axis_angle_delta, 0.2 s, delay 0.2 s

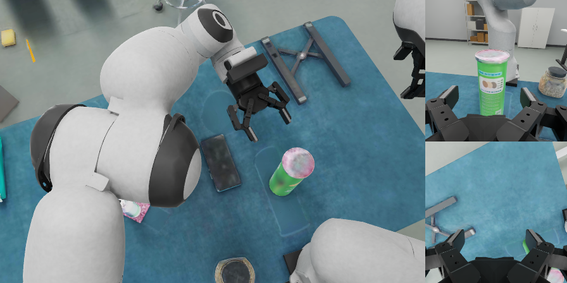R 321 -461 315, 0 0 -100, -94 34 0, 85. L 334 -205 178, -94 -23 -24, -23 97 -1, 85. Camera 83 17 891, 35 -11 -93, -29 -96 0

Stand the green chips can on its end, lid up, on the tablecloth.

right position: 0.0 0.0 0.0; gripper: 8.5
left position: -0.5 0.3 0.0; rotation: 0.74 -0.58 0.33 1.5
